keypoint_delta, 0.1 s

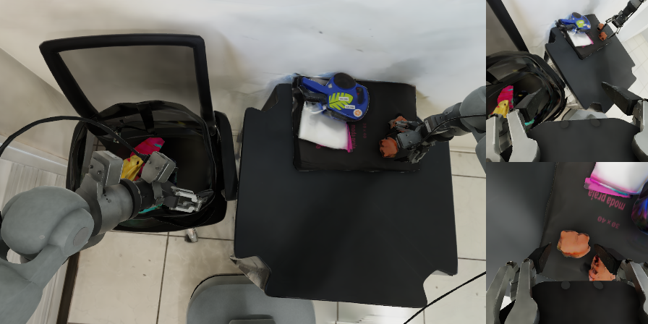R 494 852 230, -16 99 -1, -27 -4 96, 82. L -84 626 90, 53 80 28, 79 -34 -51, 100. Camera 894, 3 98 21, 100 -3 0

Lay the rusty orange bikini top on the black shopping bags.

R501486500498501502498500502 L500500500504499497497502502
